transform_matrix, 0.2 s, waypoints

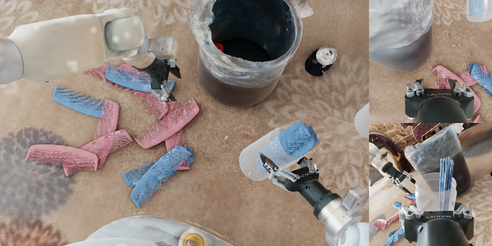R 426 -81 153, 48 79 -37, 62 -61 -50, 86. L 491 202 103, 10 -37 -93, -97 -25 0, 65. Camera 107 6 1215, 26 12 -96, 41 -91 0
right matrix: 0.619 0.620 0.482 0.426 -0.012 -0.607 0.795 -0.081 0.785 -0.498 -0.368 0.153; gripper: 0.086
left matrix: 0.233 -0.967 0.099 0.491 -0.895 -0.253 -0.366 0.202 0.379 -0.003 -0.925 0.103; gripper: 0.065

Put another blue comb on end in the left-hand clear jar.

right matrix: 0.619 0.619 0.483 0.426 -0.013 -0.607 0.795 -0.081 0.786 -0.498 -0.367 0.153; gripper: 0.045
left matrix: 0.179 -0.983 0.048 0.504 -0.951 -0.186 -0.246 0.251 0.251 -0.002 -0.968 0.061; gripper: 0.066
